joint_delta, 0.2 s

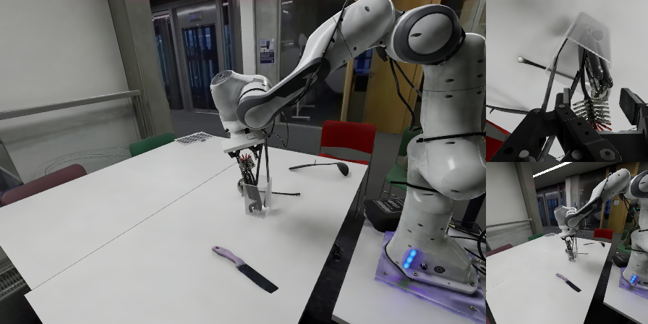R joints 21 8 -5 -113 -25 115 78, 571 73 293, 5 -41 -91, 77 60 -23, 56. Camera 90 750 657, 54 -73 -41, -81 -58 -5

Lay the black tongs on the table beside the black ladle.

R505482486492428484590499
